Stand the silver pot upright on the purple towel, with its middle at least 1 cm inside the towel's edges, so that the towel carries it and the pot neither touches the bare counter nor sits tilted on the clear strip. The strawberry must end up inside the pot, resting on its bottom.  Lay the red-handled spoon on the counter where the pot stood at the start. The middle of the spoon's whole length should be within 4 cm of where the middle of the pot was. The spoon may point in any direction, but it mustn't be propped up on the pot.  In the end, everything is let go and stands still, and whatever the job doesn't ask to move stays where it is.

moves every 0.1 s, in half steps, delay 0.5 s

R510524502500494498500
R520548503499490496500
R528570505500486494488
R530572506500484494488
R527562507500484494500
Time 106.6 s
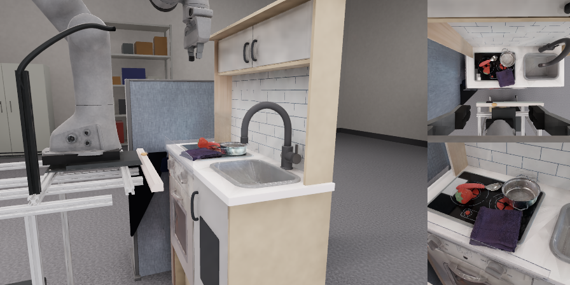C510 R480472503497600499533500406078e375384464

R528564505500482492496
R529566507500480492492
R528568505500482492500
R530566506500482492496
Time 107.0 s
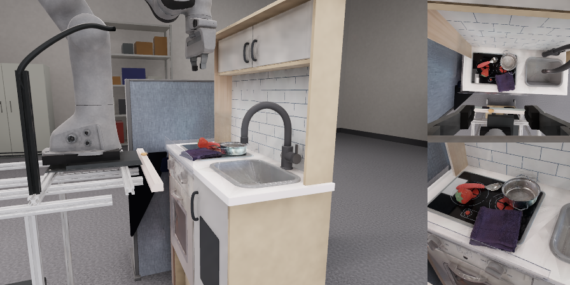C510 R484482504500600498541498409064e382381466

R530564506500480492492
R526566503500480492500
R526568505500480492500
R528568503500482492492
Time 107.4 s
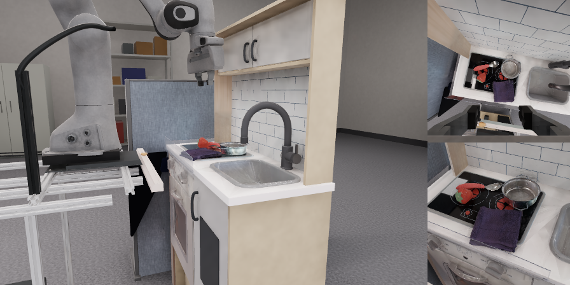C510 R489495505506600498553496415055e395379471

R528568503500482494492
R526568503500484494496
R520562501500486494500
R516554502500488494500
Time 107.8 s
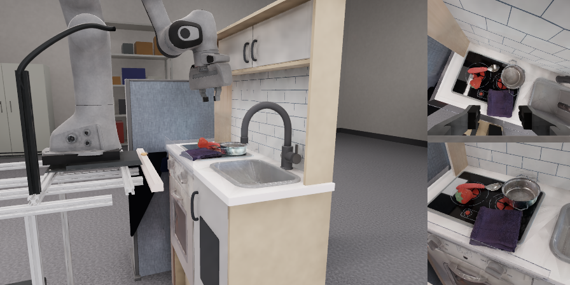C510 R494509507511599500564493424051e412379477

R514542503499490496507
R512532503
R508526500
R506522500
